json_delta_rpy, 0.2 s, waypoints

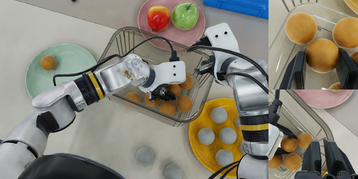R 397 -102 118, 43 40 -81, 67 -74 -1, 7. L 351 -56 21, 22 -64 -73, -95 -32 1, 33. Camera 68 -43 695, 35 12 -93, 33 -94 0

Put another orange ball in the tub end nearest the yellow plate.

{"right": {"position": {"x": 0.1, "y": -0.1, "z": 0.3}, "rotation": {"roll": 0.0, "pitch": -0.1, "yaw": 0.0}, "grip": 0.00}, "left": {"position": {"x": -0.1, "y": 0.0, "z": 0.0}, "grip": 0.64}}
